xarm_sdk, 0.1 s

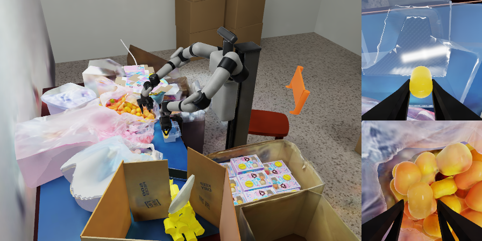R 417 -301 80, 0 0 -100, 100 7 0, 47. L 352 -64 44, 1 1 -100, 14 99 1, 31. Camera 856 1552 1296, -29 -77 -56, -94 35 0
right.set_servo_cartesian([417.0, -301.2, 80.0, 179.8, -0.1, 94.0])
right.set_gripper_position(447)
left.set_servo_cartesian([352.0, -64.0, 44.4, 179.3, 0.4, 172.2])
left.set_gripper_position(289)

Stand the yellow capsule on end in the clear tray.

right.set_servo_cartesian([416.6, -299.7, 77.6, 179.6, -0.3, 94.0])
right.set_gripper_position(450)
left.set_servo_cartesian([350.1, -66.2, 44.0, 180.0, 0.3, 171.8])
left.set_gripper_position(235)
